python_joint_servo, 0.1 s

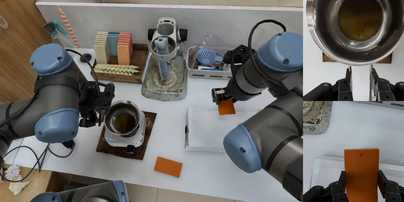R joints -50 -79 -131 -48 89 27, 403 -144 145, 16 12 -98, 23 -97 -8, 48. L joints -71 -64 -138 -68 90 108, 304 271 136, 0 0 -100, -100 0 0, 30. Camera 81 -1 750, 43 15 -89, 15 -99 -9
right.servo_j([-0.867, -1.381, -2.279, -0.846, 1.556, 0.464])
right.gripper.move(0.048)
left.servo_j([-1.246, -1.109, -2.405, -1.192, 1.572, 1.880])
left.gripper.move(0.030)

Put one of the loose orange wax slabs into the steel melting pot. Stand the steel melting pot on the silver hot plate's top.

right.servo_j([-0.713, -1.375, -2.271, -0.798, 1.560, 0.354])
right.gripper.move(0.008)
left.servo_j([-1.246, -1.115, -2.413, -1.182, 1.573, 1.881])
left.gripper.move(0.051)
